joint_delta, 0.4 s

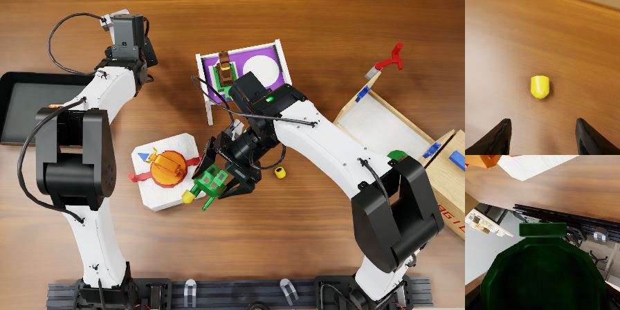R joints 34 109 81 -62 -55 54, 207 64 160, -47 68 -57, -48 -74 -48, 64. L joints -2 126 86 -6 -16 -17, 563 261 68, 67 23 -71, 33 -94 1, 47. Camera 29 22 903, 30 0 -95, -1 -100 0

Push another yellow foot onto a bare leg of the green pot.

R500500500500500500487 L499511500505492499501
